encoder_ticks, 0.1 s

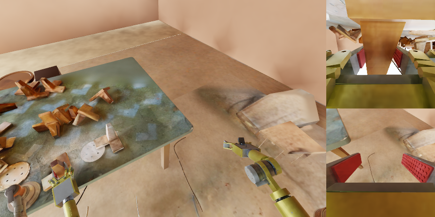R joints -102 92 -106 100 -20 -45 -158, 552 -413 105, 72 0 -70, 0 -100 1, 83. L joints -69 -85 120 -56 108 77 30, 402 553 94, 79 61 -11, -62 78 -12, 47. Torso joints 402. Base. Camera 60 0 915, 69 0 -72, 0 -100 0
887,3089,847,3185,1816,1537,247,83,1259,1079,3418,1407,3275,2923,2384,47,402,0,0,2048

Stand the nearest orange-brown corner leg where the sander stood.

887,3089,847,3185,1816,1537,247,83,1233,1066,3418,1482,3292,2945,2369,4,402,0,0,2048
